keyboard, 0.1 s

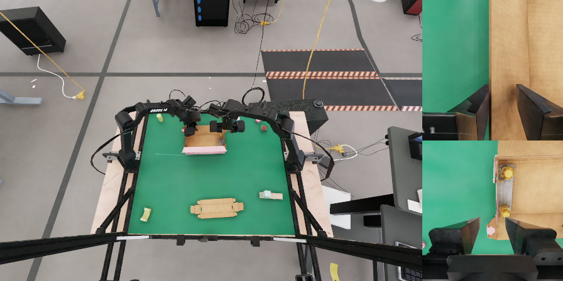R 79 931 474, -1 100 0, -100 -1 0, 40. L -100 993 537, 46 89 -9, 2 -11 -99, 22. Camera 1027, -1 91 41, 100 1 0

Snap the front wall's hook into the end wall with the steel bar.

L> d1 r2 s3 i3 x1
